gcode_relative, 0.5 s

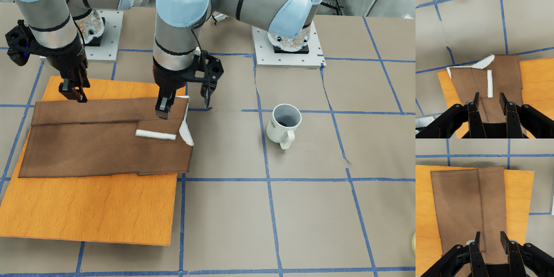R 403 -248 197, 0 -1 -100, -100 0 0, 43. L 453 -46 209, -3 -14 -99, 98 -19 0, 43. Camera 869 5 799, -49 7 -87, 2 100 7

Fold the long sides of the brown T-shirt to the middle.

T1 G91 G1 X0.0 Y0.0 Z0.0 A0.0 B0.0 C0.0 S43.1
T2 G91 G1 X18.9 Y50.0 Z30.2 A-1.8 B-0.3 C-9.9 S42.9
